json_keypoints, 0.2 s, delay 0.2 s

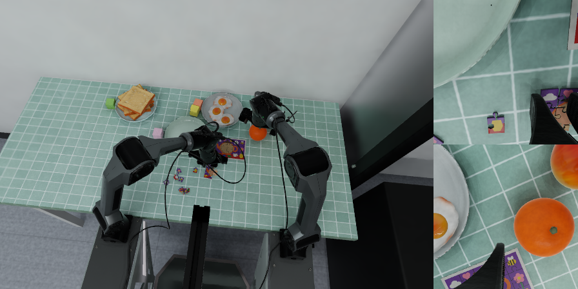R 404 -168 101, 23 -10 -97, -40 -92 0, 99. L 258 15 20, 0 -1 -100, -11 -99 1, 25. Camera -153 -37 979, 46 3 -89, 9 -100 2
{"right": {"points": [375.9, -155.7, 217.1, 427.1, -113.1, 100.9, 379.9, -222.3, 101.0]}, "left": {"points": [257.1, 16.0, 139.8, 255.1, -7.3, 20.0, 260.1, 36.9, 19.6]}}

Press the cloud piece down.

{"right": {"points": [376.1, -155.7, 216.8, 427.5, -112.7, 100.7, 380.1, -222.7, 100.8]}, "left": {"points": [256.9, 16.4, 144.7, 254.2, -6.3, 24.8, 259.3, 38.6, 24.7]}}
